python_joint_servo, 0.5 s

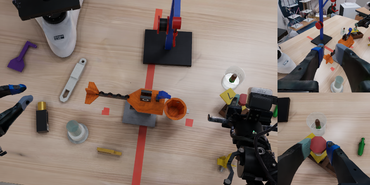R joints 0 44 -34 87 52 -25 -4, 332 -226 112, 82 -3 -58, -4 -100 -1, 24. L joints -14 -89 71 92 -45 -22 -61, 239 217 270, 64 -76 -10, -76 -64 0, 17. Camera 56 -18 910, 31 4 -95, 12 -99 0
right.servo_j([0.002, 0.774, -0.602, 1.513, 0.914, -0.429, -0.074])
right.gripper.move(0.024)
left.servo_j([-0.252, -1.562, 1.240, 1.598, -0.788, -0.389, -1.064])
left.gripper.move(0.017)

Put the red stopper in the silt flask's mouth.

right.servo_j([0.006, 0.750, -0.607, 1.476, 0.904, -0.412, -0.056])
right.gripper.move(0.000)
left.gripper.move(0.018)
